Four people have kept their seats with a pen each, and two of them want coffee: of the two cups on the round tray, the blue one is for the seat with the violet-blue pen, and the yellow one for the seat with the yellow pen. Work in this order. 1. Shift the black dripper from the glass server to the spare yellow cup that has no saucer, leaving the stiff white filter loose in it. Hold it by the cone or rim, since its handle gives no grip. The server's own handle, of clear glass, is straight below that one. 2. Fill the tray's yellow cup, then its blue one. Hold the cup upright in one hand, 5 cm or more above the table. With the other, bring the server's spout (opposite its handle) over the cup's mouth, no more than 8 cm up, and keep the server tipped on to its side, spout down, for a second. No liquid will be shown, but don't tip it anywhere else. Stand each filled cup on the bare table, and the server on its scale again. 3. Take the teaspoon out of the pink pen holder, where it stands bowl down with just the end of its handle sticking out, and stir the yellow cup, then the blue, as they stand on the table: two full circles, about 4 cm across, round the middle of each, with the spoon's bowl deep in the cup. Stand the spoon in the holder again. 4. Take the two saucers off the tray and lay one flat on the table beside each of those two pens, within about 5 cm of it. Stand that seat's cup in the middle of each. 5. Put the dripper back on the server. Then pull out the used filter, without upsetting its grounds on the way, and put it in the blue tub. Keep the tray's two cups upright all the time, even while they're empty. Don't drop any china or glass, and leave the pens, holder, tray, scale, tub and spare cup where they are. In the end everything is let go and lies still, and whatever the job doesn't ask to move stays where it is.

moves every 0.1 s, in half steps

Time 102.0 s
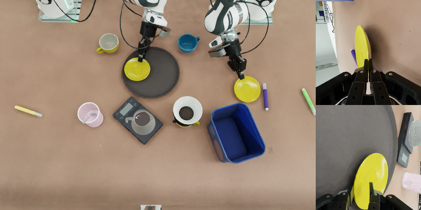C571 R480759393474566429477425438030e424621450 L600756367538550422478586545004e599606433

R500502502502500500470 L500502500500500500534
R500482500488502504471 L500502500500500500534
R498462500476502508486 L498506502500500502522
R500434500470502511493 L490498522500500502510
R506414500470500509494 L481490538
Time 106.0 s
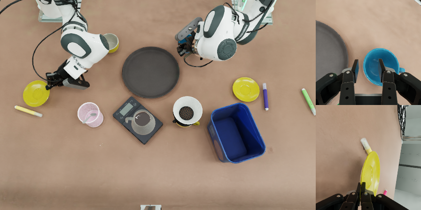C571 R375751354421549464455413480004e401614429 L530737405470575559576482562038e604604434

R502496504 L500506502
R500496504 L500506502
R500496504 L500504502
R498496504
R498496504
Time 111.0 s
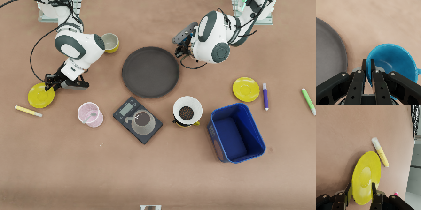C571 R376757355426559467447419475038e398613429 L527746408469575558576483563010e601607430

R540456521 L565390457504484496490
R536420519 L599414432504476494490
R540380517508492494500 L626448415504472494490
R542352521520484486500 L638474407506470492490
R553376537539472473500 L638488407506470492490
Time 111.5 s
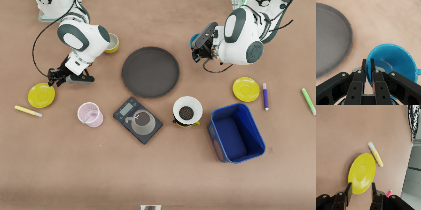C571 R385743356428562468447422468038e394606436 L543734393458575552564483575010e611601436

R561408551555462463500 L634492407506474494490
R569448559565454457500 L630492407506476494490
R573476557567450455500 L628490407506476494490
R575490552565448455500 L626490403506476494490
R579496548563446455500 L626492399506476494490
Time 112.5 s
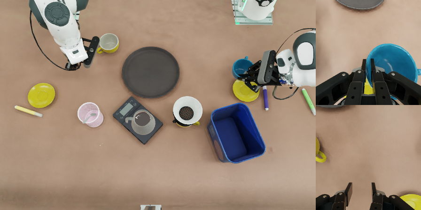C571 R416733377490599512477510403038e376595453 L589732356441575530527483595010e625603427

R587484562529440435500 L588564424512490496490
R581486570523442432500 L559578449512496496490
R576486580519442432500 L539584465510502498490
R572486587517444430500 L522562478508504498490
R570484589515444430500 L514538482506504498490
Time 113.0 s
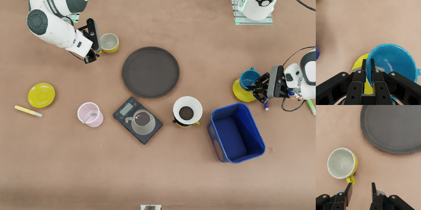C571 R435732391527591532525526407038e376595453 L599744349441575530523480595010e627610417

R570500587515448432500 L510516484
R570518585515452436500 L508504486
R549544561509468456500 L508502488
R533568537506482478500 L508504492
R516560518504492492500 L508504494
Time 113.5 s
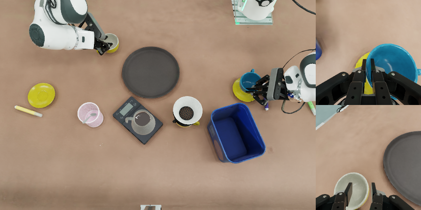C571 R446733404546576547554518418038e378596450 L599744348441575530523480595010e627611415

R508540506 L506506498
R506522494 L506506502506502498490
R506508486 L502504504
R506504486
R506506486
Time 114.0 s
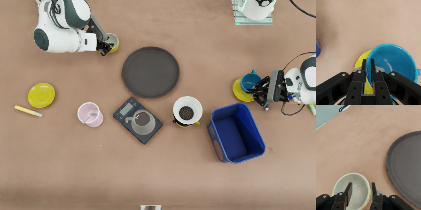C571 R446738406545574549557518420038e381598447 L600745347442575532524478595010e628613414

R504506490 L500496502
R502508494 L500496502
R500508496
R500508498
R500506500
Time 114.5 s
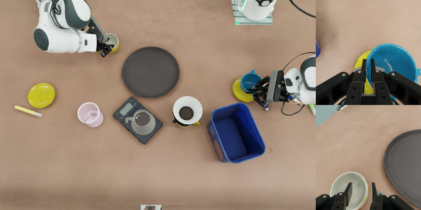C571 R447738405546575548556518419038e381598446 L600745347442575532524477595010e627613414

hold
hold
hold
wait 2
R504516504 L500506502494500502490
R506536508 L502516502490500502490
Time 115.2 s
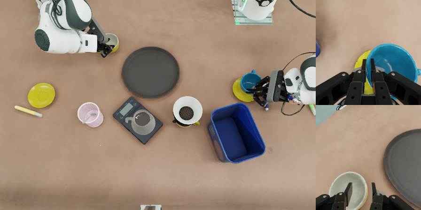C571 R447739405546575548555518419038e383598445 L600745347442575532524478595010e627613414

R508556512 L502522502490500502490
R508570516 L500526502490500504490
R508572518 L496528500492500504490
R510568516 L494528496492498504490
R508546508 L494526492492498504490
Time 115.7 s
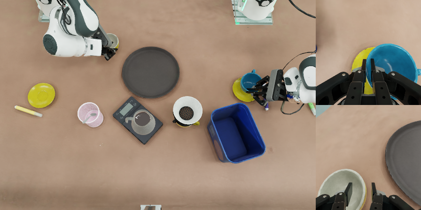C571 R449751408545575548555519418038e388602440 L601748349443575532525479595010e628613413

R506524502 L494524490492498504490
R504508498 L492520490494498504490
R504498498 L492518490494498504490
R502496500 L492518490494498504490
R500496502 L492518490494498504490
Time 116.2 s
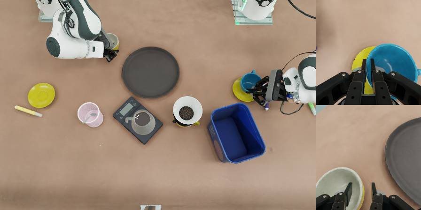C571 R449753408545575548555519419038e390604438 L601749348443576531525480595010e628613413

R500496502 L492516490494498504490
R500496502 L494512494496498504490
R498496502 L496506496
hold
R498496500 L500496498
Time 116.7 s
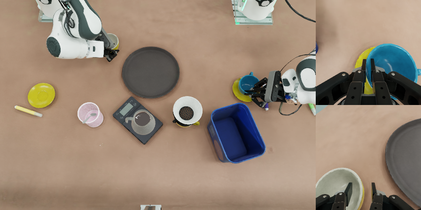C571 R450753408545575548556518419038e390604438 L600751348441575529524482595010e628614412

R498496500 L500494498
R498496500 L500494500
R498496500 L500496500
R498496502 L500496500
R498496502 L500496500
R498496502 L500496500
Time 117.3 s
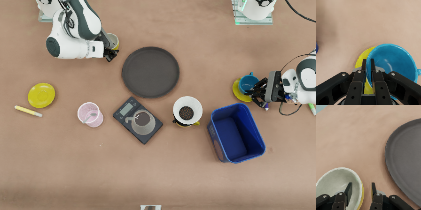C571 R450753408545575548556518419038e390604438 L600751347441575529524482595010e628614412

R498498502 L500496500
R498498504 L500496500
R498500504 L500496500
R498500504 L500496500
R498500504 L500496500
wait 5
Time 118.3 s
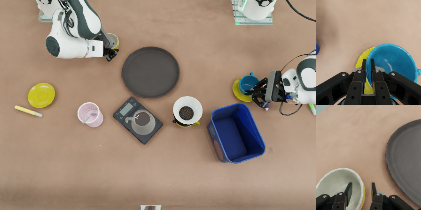C571 R449753408545575548556518419038e389603438 L600750347441575529524482595010e628614412

R500500498500500500462 L500500502500500500532
R500500498500500500462 L500500502500500500532
R500468498500500500463 L504466500500500500532
R500436498500500500478 L510436498500500500521
R486404488500506502493 L506400496498502494509
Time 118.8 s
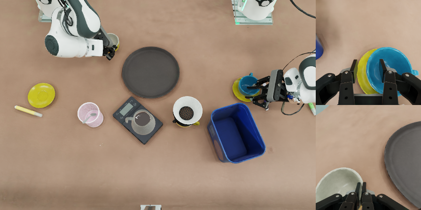C571 R450751407546575547556517419007e389603439 L600747346440575528525484596042e628613414

R468380483502510502493 L506378496496502488500
R429390459506524502493 L474370495483510466500
R397412440506536502493 L440370497471516447500
R370446423508546502493 L398382496457520437500
R360472419510550502493 L370390495445522435500
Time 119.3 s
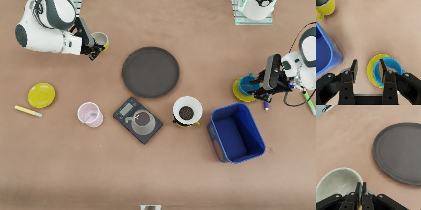C571 R436735395555576535539514409007e375596449 L590720341460590518529494596042e624600433

R362486417512550502493 L354416497437522449500
R368490415512548502493 L354438497431520461500
R376490412510548502493 L354468497430520479500
R380488408510550502493 L352488497428520491500
R382488402510550500493 L354514489434520497500
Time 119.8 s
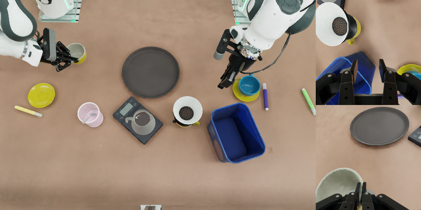C571 R409735379563576518508516402007e368595449 L558708340476595478542531586042e619595450

R384486394510552498494 L356530483438520501500
R382488386510552498494 L391550474460514501500
R380494384510552498494 L421568466478510502500
R378500382510552498494 L455560463492506500500
R378504382512552498494 L475542464496504498500
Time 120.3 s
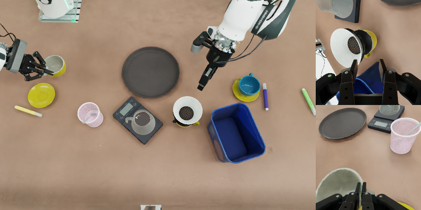C571 R386732361566575496475516405006e364596446 L543715339473588460547548574042e614596445

R378510382512550498494 L481522468
R376514380510548498494 L481508474
R394538394510538498494 L482506480
R412560410510530498494 L482508484
R441576433510518498494 L484512486
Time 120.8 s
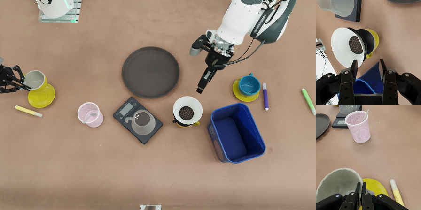C571 R365736345563575478449518416006e362601436 L542715337473587460548549573042e613598443

R463584449510508498494 L486512488
R481564462506500498494 L492510492
R493538468 L496504496
R497516472
R500500476 L502496502
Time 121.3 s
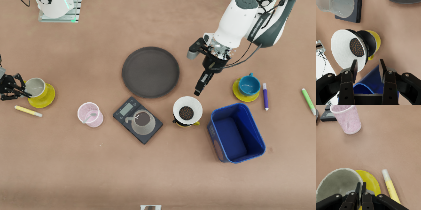C571 R361746342561576479447520418006e363606426 L540718335473588460548548573042e611599440

R500494478 L502494502
R500496480 L504496504
R498500484 L504496504
R498506490 L504496504
R498508496 L504496504
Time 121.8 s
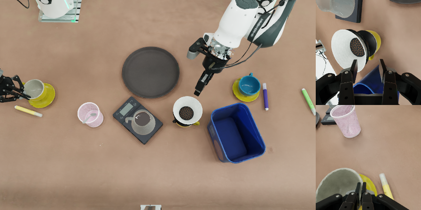C571 R361744340563575479448521417006e363607425 L540717335473587460548549573042e611599440

R498508500 L504496504
R500504500 L504496504
L504496504
R500496500 L504496504
R500494502 L504496504
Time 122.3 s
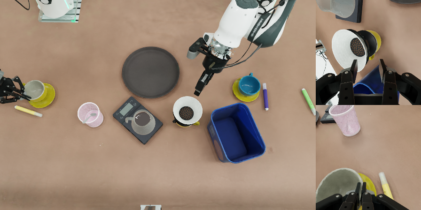C571 R361746339563575480448521417006e363608423 L540717335473587459548549573042e612599440

R500496502 L504498504
R502496502 L504500506
R504496502 L504502504
R504496502 L502502504
R504496502
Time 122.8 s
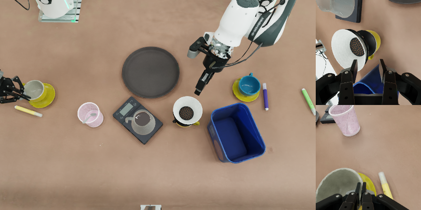C571 R361746339563575480448521417006e363608423 L541717336473587459548549573042e612598441

R504496502
R502496502
R502496502
R500496502
R500496502
R500506504502500498494 L494518490
R502516506 L490536482
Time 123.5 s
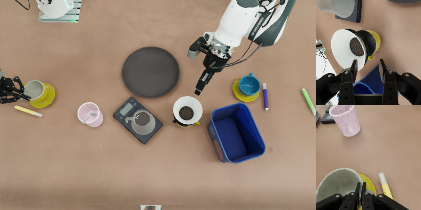C571 R361745339563575480448521417006e363608424 L541717336473587459548549573042e612599440

R502522506 L483554472
R500528506 L475570464
R498532506 L467580455
R498536504 L461584451
R498534504 L459580451
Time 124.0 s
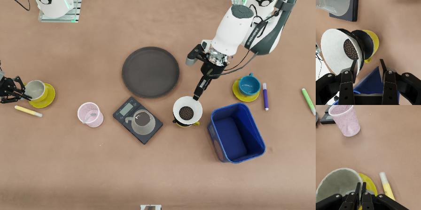C571 R362747340564574480448522418006e363609423 L540725333474588460548548574042e609602435

R498530502 L461574451
R498524502 L467554461
R498520500 L473534469
R498518498 L480520476
R498518498 L484512480
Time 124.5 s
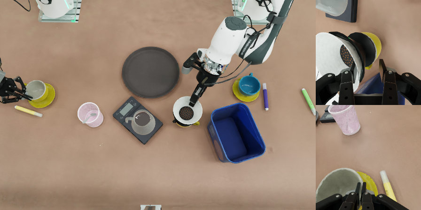C571 R362748340564575480448522418006e364609422 L537733330474588460548548574042e604607428

R498518498 L486512484
R498514498 L486512484
R496510494 L488514486
R496502492 L490514490
R496500494 L494510492
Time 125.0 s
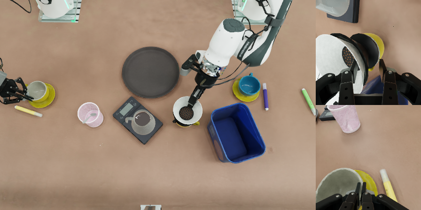C571 R362750340564575481449523417006e363610421 L536734328473588460548548573042e603608427

L498506496
hold
L502494502
L502494502
L502494504
L502496504
L502496504
L502496504
L502496504
L502496504
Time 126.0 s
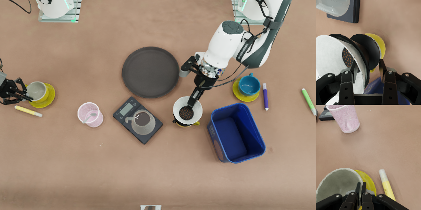C571 R361750340564575481449522417006e363611420 L535735327473587459548549573042e602609426

R502498502502500500532 L502496504500500500460
R502498502502500500532 L502496504500500500460
R496466504502500500532 L502488504500500500460
R490436504502502500521 L504480506500500500475
R486400514502500498508 L504460506500500500490
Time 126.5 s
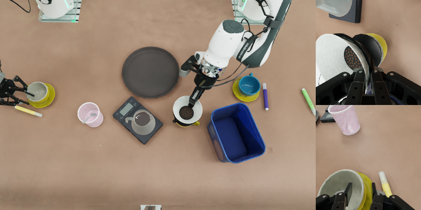C571 R361747339564574481449522417038e363609423 L535733327473587459548549573007e603608427

R484374524502500496500 L504444508502500500493
R503356554496494486500 L502414506502500500493
R522352586492488476500 L500390506502502500493
R538360611489484470500 L468390497502518500493
R545368625487482466500 L436398489502534500493
